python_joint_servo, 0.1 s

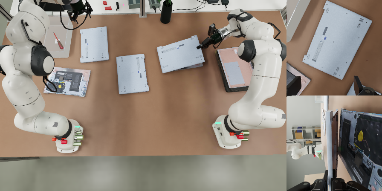R joints -10 61 -2 -74 57 76 -54, 573 -404 104, -38 90 -23, 9 -21 -97, 8. L joints -12 26 -1 -80 2 104 -42, 677 396 305, -4 0 -100, 51 -86 -2, 89. Camera -151 20 1221, 31 0 -95, -3 -100 -1
right.servo_j([-0.173, 1.069, -0.037, -1.298, 0.989, 1.334, -0.944])
right.gripper.move(0.008)
left.servo_j([-0.206, 0.459, -0.017, -1.399, 0.036, 1.823, -0.726])
left.gripper.move(0.089)

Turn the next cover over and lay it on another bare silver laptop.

right.servo_j([-0.186, 1.143, -0.043, -1.219, 0.980, 1.331, -0.951])
right.gripper.move(0.000)
left.gripper.move(0.088)
